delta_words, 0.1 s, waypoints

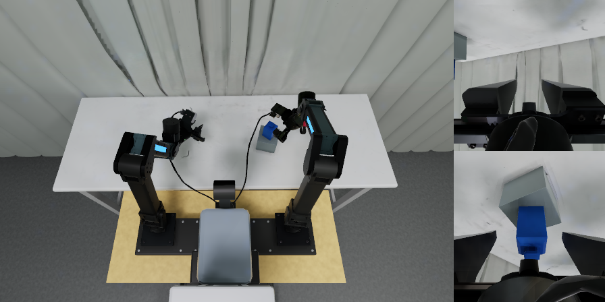R 224 912 571, -32 91 27, -64 0 -77, 83. L -136 928 609, 49 44 75, -84 1 54, 39. Camera 1081, -1 89 46, 100 1 0

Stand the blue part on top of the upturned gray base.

R right 22 up 23 near 23 tipnear 1 ccw 1 open 1 L right 0 tipaway 0 open 1
